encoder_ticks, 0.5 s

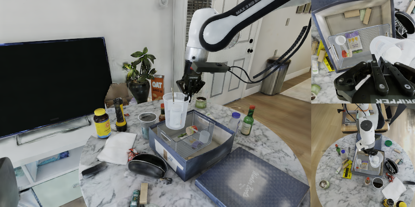R joints -39 22 44 -110 -11 130 32, 630 44 272, 5 12 -99, 39 91 13, 9. Camera 252 595 587, 65 -61 -45, -69 -72 -2
1609,2296,2547,796,1923,3531,2412,9

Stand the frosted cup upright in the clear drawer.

1582,2283,2561,791,1952,3529,2374,0
